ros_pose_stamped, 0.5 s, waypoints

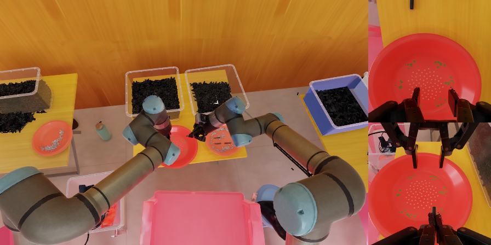R 600 -39 92, -1 57 -82, 100 0 0, 4. L 590 76 100, 0 -14 -99, 100 -1 0, 45. Camera 123 31 1129, 47 -3 -88, -7 -100 0
right_pose: {position: {x: 0.6004, y: -0.0394, z: 0.0922}, orientation: {x: -0.673, y: -0.675, z: -0.211, w: 0.215}}
right_gripper: {position: 0.0040}
left_pose: {position: {x: 0.5895, y: 0.0756, z: 0.0996}, orientation: {x: 0.710, y: 0.701, z: -0.049, w: 0.049}}
left_gripper: {position: 0.0455}

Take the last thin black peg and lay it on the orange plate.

right_pose: {position: {x: 0.6104, y: -0.1841, z: 0.0655}, orientation: {x: -0.683, y: -0.684, z: -0.179, w: 0.183}}
right_gripper: {position: 0.0000}
left_pose: {position: {x: 0.5519, y: 0.2153, z: 0.0555}, orientation: {x: 0.725, y: 0.689, z: -0.005, w: 0.003}}
left_gripper: {position: 0.0541}
